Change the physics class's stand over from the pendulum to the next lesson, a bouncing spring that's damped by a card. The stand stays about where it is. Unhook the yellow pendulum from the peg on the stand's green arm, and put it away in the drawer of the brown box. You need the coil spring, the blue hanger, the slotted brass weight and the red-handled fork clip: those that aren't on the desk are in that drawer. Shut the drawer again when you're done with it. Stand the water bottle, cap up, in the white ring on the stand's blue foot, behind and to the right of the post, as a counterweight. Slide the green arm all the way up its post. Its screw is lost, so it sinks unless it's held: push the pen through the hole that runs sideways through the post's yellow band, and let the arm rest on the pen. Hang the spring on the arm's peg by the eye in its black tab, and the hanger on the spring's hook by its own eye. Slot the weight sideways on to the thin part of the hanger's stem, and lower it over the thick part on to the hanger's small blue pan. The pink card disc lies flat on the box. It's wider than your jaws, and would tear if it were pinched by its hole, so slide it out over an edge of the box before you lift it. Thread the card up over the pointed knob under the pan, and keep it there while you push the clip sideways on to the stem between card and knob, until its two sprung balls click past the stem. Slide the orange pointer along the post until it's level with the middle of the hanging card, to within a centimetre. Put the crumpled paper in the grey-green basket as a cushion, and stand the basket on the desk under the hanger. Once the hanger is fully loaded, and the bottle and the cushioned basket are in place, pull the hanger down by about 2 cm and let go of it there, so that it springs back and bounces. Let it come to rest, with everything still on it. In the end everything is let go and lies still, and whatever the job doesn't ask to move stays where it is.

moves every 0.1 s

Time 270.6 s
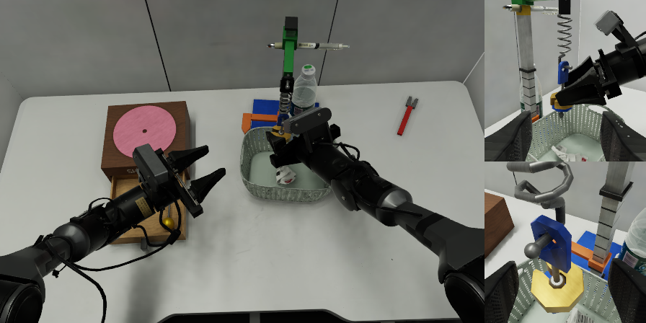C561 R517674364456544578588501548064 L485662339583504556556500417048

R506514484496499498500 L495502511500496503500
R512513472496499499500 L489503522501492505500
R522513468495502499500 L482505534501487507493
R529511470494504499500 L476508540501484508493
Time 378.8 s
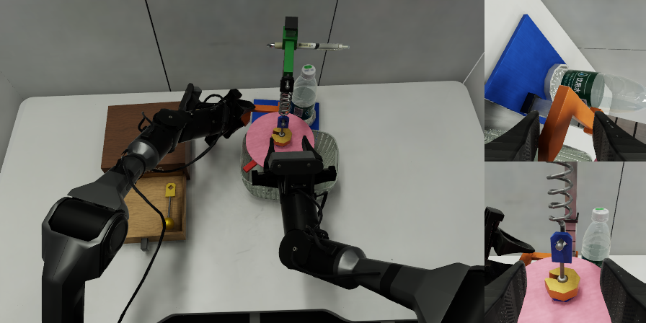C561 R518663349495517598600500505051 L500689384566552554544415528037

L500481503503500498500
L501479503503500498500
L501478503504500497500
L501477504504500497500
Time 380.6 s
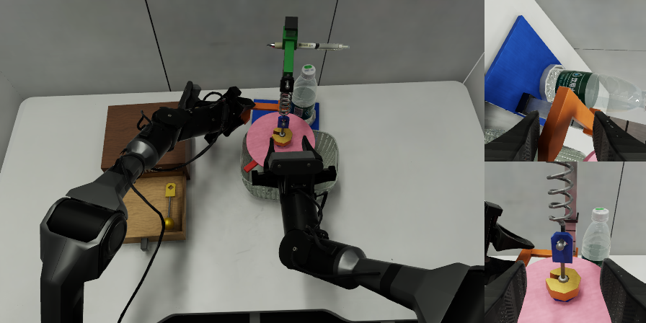C561 R518663349495517598600500505051 L500687384567551554544414527037

L501481503504500498500
L501481503504500498500
L501482503503500498500
L501482503503500498500
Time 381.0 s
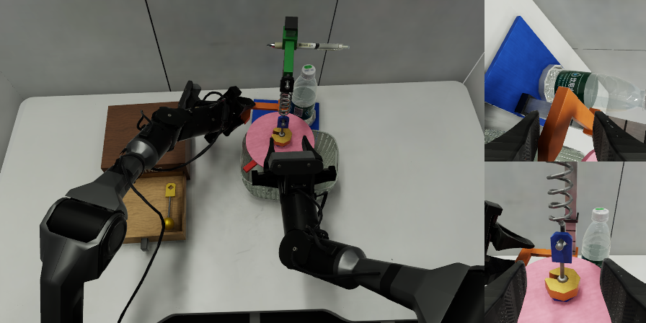C561 R518663349495517598600500505051 L500687384567551554544414526037

L501482503503500497500
L501482503503500497500
L501482503503500498500
L501483503503500498500
L501483503503500498500
L501483503503500498500
L501483503503500498500
L500483503503500498500
L501483503503500498500
L501483503503500498500
L500483503503500498500
L501483503503500498500
L501483503503500498500
L501481503503500498500
L501479503503500498500
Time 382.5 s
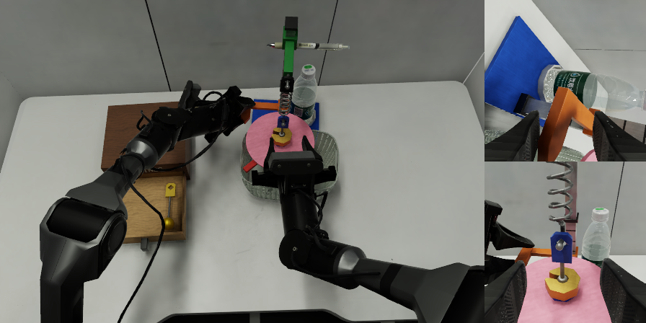C561 R518663349495517598600500505051 L500687384567551554544414527037

L501478503503500498500
L501476503504500498500
L501477503504500498500
L500479503504500498500
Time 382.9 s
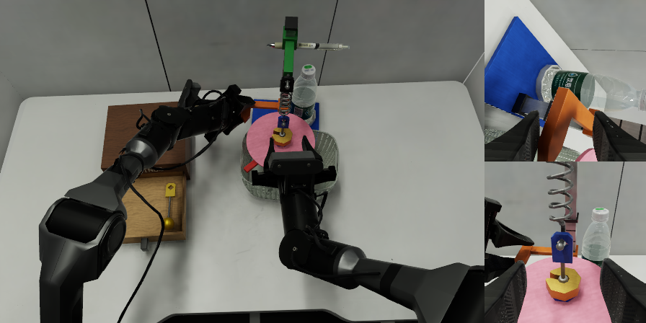C561 R518663349495517598600500505051 L500686384567551555543414527037

L501480503504500498500
L501481503504500498500
L501481503504500498500
L500481503504500498500
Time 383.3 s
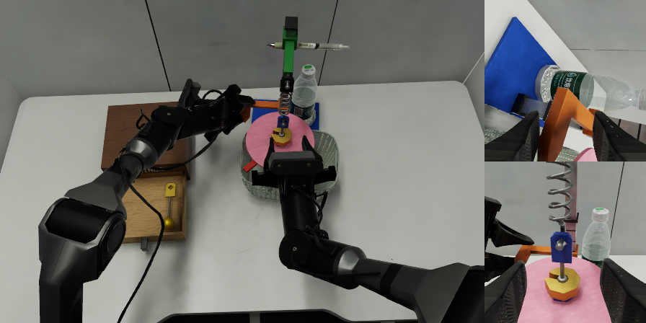C561 R518663349495517598600500505051 L500685384567550555544414526037

L500482503503500498500
L500482503503500498500
L500482503503500498500
L500482503503500498500
L500482503503500498500
L500482503503500498500
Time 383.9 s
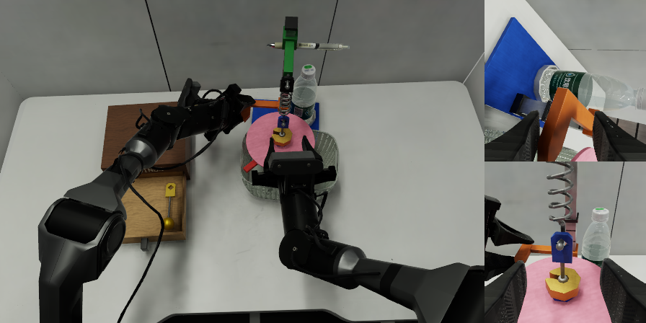C561 R518663349495517598600500505051 L500684384567550555543414525037

L500484503503500498500
L500488502
L500493501
L500497501
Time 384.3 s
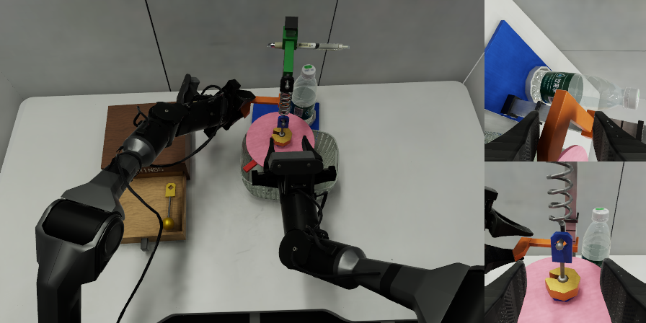C561 R518663349495517598600500505051 L500681385568548556543413524037

L500498501
L500498501
L500498501
L500498501
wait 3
